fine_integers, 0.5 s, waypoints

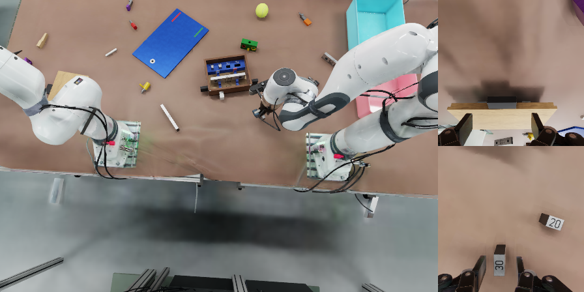R 142 -191 44, 0 -1 -100, 46 -89 1, 39. L 224 920 86, -10 -70 -71, 99 -13 0, 73. Camera -246 9 1035, 22 1 -98, 6 -100 0
14237,-19073,4417,30433,7407,28,3874,22448,91998,8628,18875,16595,-7877,7347

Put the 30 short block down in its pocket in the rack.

14030,-18896,3784,30556,7370,24,3816,22424,92001,8623,18896,16573,-7894,7394
